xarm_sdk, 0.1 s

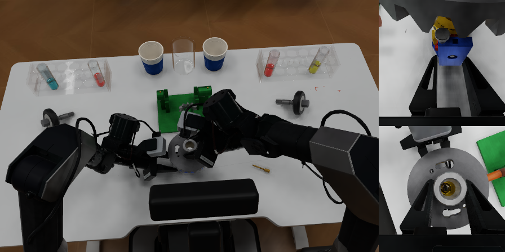R 277 3 130, 20 63 -75, 94 -34 -2, 36. L 278 47 25, -4 -86 -50, -100 5 0, 28. Camera -31 16 819, 47 -2 -88, -7 -100 -1
right.set_servo_cartesian([277.1, 2.6, 130.0, -178.2, -41.2, 69.1])
right.set_gripper_position(322)
left.set_servo_cartesian([278.1, 47.2, 24.9, 180.0, -59.7, -92.9])
left.set_gripper_position(251)

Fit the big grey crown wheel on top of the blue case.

right.set_servo_cartesian([274.3, 6.3, 112.1, -179.9, -40.6, 70.8])
right.set_gripper_position(0)
left.set_servo_cartesian([278.1, 47.2, 24.9, 179.9, -59.8, -92.7])
left.set_gripper_position(0)
